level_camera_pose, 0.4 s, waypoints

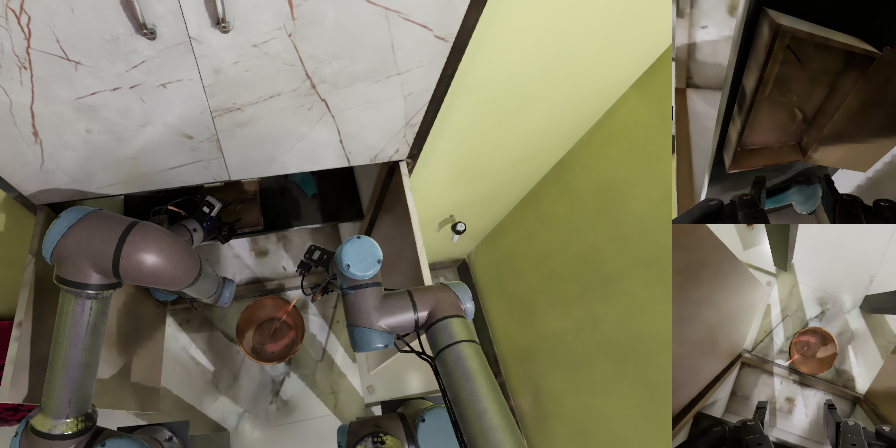R 72 1058 294, -7 99 12, -86 0 -51, 48. L -220 1317 579, 48 62 62, -50 -38 78, 48. Camera 2183, 6 92 39, 100 -7 0
R518764324493599512414500449048 L445829395548562562450462578048

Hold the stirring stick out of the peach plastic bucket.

L470843359556573540476468592048
